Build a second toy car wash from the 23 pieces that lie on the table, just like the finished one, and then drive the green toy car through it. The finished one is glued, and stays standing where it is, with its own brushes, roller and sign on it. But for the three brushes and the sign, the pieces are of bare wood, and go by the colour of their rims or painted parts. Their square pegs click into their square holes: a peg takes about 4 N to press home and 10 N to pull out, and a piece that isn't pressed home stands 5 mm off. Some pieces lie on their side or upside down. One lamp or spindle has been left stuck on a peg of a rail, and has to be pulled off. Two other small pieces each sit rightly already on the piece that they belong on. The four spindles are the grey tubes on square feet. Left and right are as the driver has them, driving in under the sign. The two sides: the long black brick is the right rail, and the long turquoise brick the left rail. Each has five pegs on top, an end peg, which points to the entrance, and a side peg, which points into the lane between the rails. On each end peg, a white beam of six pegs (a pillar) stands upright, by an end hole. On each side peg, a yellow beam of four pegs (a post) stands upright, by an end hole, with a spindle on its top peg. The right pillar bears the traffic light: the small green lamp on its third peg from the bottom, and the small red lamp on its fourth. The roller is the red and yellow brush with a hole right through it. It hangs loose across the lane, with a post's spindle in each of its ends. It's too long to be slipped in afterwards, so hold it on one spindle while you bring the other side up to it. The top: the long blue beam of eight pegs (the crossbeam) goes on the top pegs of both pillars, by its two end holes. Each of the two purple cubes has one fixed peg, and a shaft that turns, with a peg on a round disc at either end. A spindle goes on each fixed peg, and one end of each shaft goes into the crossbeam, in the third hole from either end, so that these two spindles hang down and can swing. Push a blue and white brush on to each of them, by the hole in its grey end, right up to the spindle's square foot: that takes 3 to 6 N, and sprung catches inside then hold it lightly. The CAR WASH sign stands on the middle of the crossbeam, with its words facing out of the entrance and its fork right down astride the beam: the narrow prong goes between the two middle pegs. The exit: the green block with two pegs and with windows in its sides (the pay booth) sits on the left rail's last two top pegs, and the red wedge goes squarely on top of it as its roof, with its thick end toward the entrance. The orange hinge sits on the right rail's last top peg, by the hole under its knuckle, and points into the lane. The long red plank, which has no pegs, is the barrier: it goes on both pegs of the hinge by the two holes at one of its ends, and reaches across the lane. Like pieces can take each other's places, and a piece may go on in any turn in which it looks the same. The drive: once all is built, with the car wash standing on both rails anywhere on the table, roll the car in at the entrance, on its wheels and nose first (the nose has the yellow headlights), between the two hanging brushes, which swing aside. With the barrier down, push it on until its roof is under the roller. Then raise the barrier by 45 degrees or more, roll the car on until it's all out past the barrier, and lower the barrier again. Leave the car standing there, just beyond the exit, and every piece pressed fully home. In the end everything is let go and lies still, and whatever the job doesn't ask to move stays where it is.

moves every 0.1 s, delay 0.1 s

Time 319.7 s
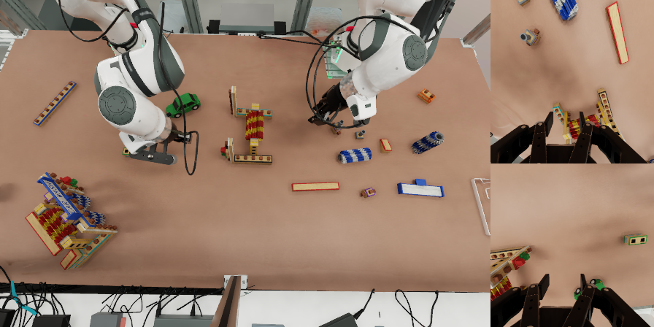C571 R439682334502597524402498517058e394579423 L561680357470594514456499410050e621564448

R460494503 L543498493501509496500
R458494504 L545497497501509496500
R456494505500500498500 L548497501501510496500
R452494505 L553495504501511496500
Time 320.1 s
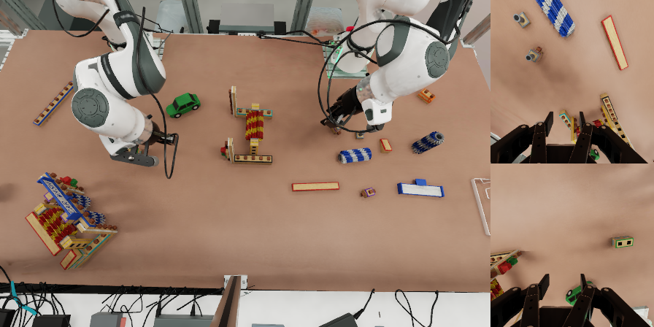C571 R427682333503597524402498519058e390577424 L572680355471594517448499415050e623564447

R461494506 L545495505501509496500
R459493507500500497500 L545493511501509496500
R457493508 L544492518500510496500
R454494508500500498500 L546492523500510496500
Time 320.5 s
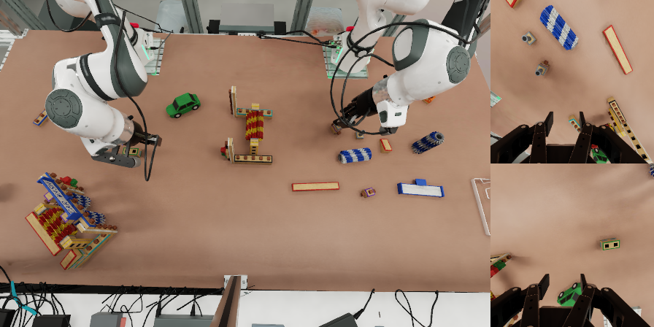C571 R415682332503597524402498521058e386575426 L583679355473594520440499420050e625564448

R461494508 L541493523500508496500
R465494509 L536494522500507497500
R471494510 L530496520501505497500
R474494510500499497500 L526497517501505497500
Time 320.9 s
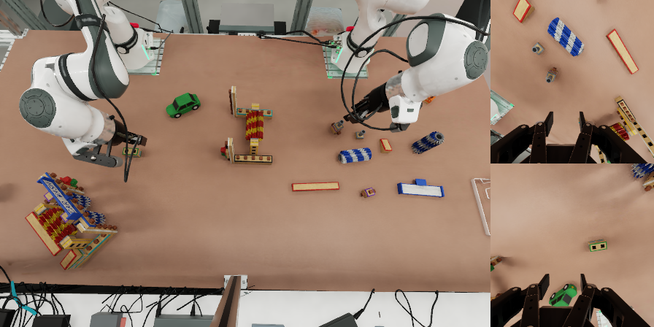C571 R404682333503597524403498522058e382573427 L591677358474594521434499425050e627563451

R477494510 L524499515501504496500
R479494509 L523499514501503496500
R482494508 L521499514501503496500
R484494507 L520499513500503496500
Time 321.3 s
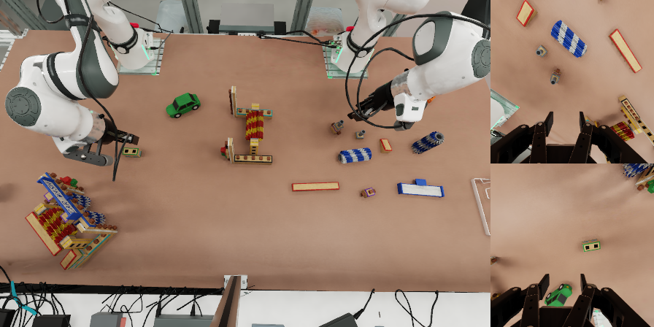C571 R398682334504597524403498523058e380572428 L594677359474594522432499426050e628563452

R486494507499499498500 L519499513500502496500
R486494507 L519498513500502496500
R486494507 L519498513501502496500
R488494507 L518498513501502496500
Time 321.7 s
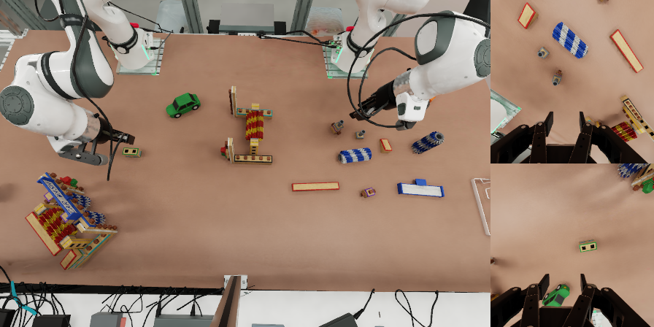C571 R395682334504597524403498524058e379571429 L595677360474594522431499428050e628563453

R491494506 L517499512501501496500
R493494506 L515499512500501496500
R495494506 L514499511500501496500
R495494505 L514499511500501496500
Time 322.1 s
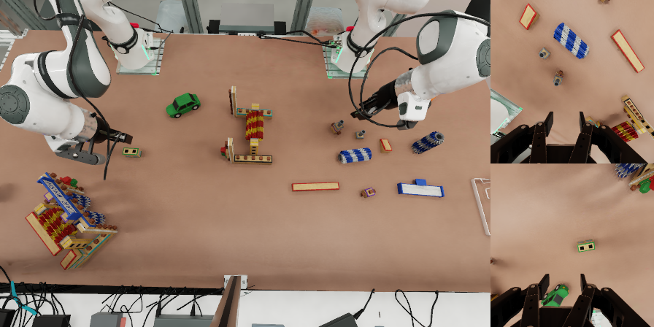C571 R394682334504597524403499524058e378571429 L596677360475594523431499428050e629563453

R495494505 L514499511500501496500
R496495505 L511499510501500497500
R497496504 L507498508
R499498503 L502499504
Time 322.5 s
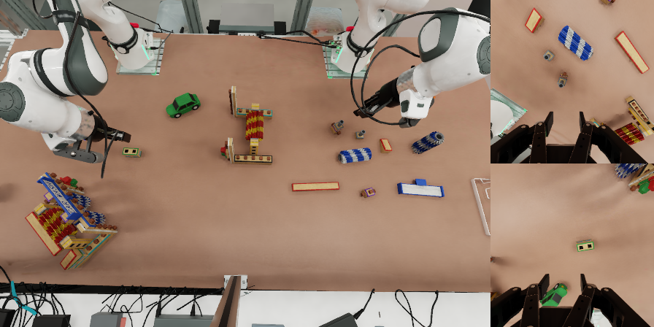C571 R393681335506597524403500522058e377570430 L600677363477595523430501429050e629563455

hold
R502501500 L498501499
R502502499 L498501498
R501502498 L499501498
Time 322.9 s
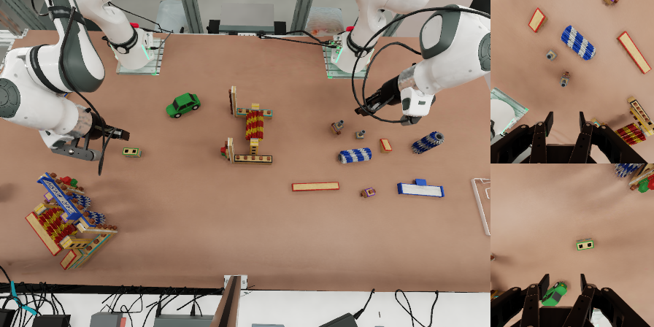C571 R393680336506597523402501522058e376570431 L600676364478595523430501428050e630563456

R500501498 L499501498
R499501498 L500501498
R499501498 L500501498
R499501498 L500501497
R500501498 L500501498
R500501498 L500501498
R500501498 L500501498
R500501498 L500501498
R500501498 L500501498
R500501498 L500501498
R500501498 L500500497
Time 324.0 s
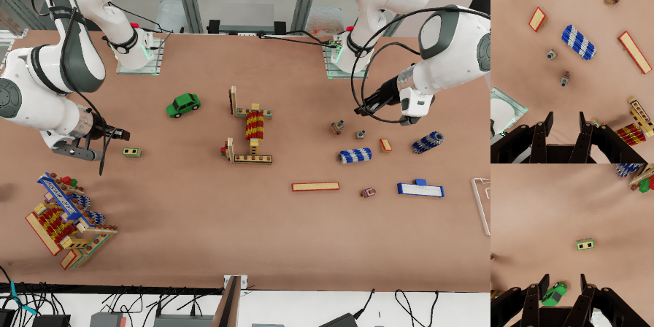C571 R393680336506597524402501522058e376570431 L600677364478595524431502428050e630563456

R500500498 L500500497
R501499498 L500499497
R501499498
R486499502 L505499499500502500500
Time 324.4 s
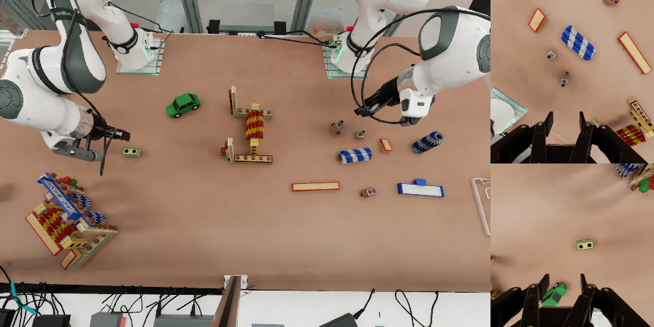C571 R393681336506597523402500522058e376570431 L600677363478595523431502428050e630563455

R471499506501502500500 L509499499500503501500
R458499510 L514498500500504501500
R463499511 L513498501500504501500
R462499518501501498500 L509498501500504501500
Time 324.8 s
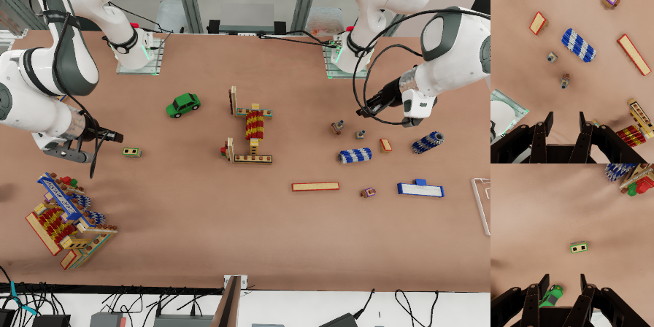C571 R384681335505597523403499525058e375570430 L602677362478595523430502429050e630563455

R463498523 L505499502500503501500
R460497527500500498500 L503499503
R469496525500500497500 L503499503
R469495527499500496500 L503499503
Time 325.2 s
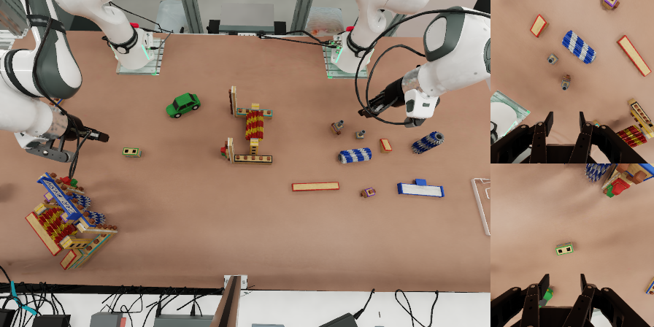C571 R371681337503597524404497527058e371569431 L603676362478595523429501430050e630563455

R467496528499500496500 L503499502
R463497530499500496500 L502499501
R471498526499500496500
R471498528499500496500
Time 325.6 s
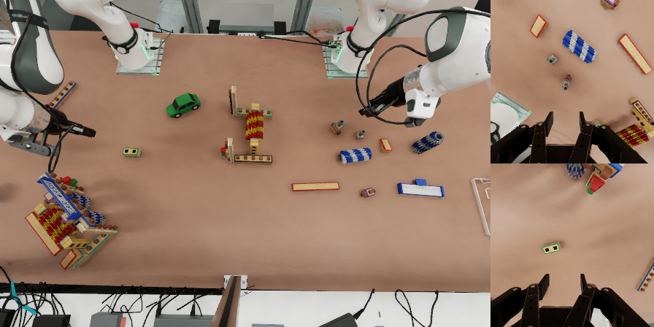C571 R360681342504597525404497529058e367567435 L604676362478595524428501431050e630563455

R471498529498500496500
R467499532498500497500
R475499528498500496500
R475499530498500495500
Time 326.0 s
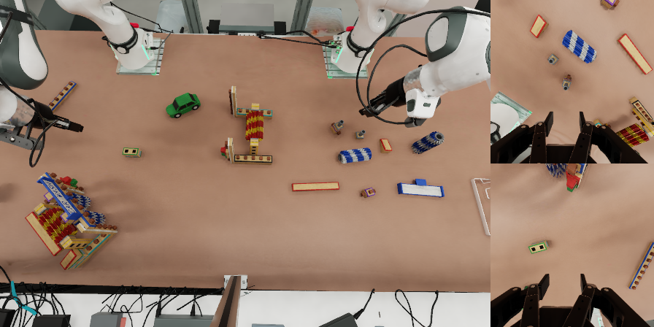C571 R348681347504597525405496531058e363566438 L603676362478595524428501431050e630563455

R474499532498500495500
R470499534498500496500
R478499530498499496500
R479500532498499496500
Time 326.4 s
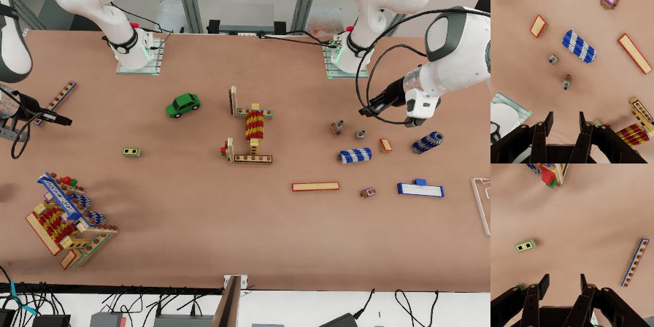C571 R337680353505597525406496533058e359565443 L603676362478595524428501431050e630563455

R478500533498499496500
R474501536498500496500
R481501531498500495500
R481501533498500495500
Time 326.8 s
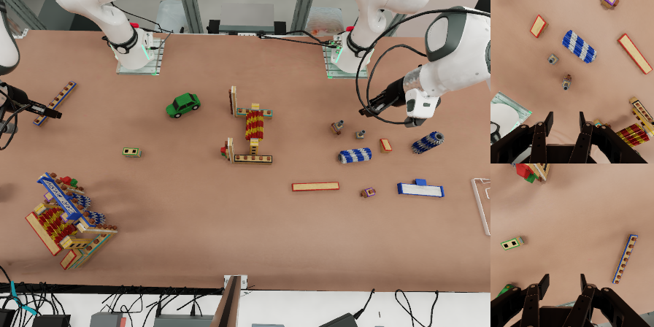C571 R327680360504597526406495534058e355564447 L603676362478595524428501431050e630563455

R480501534498499495500
R477502538498499495500
R485502533497499495500
R485502534497500495500
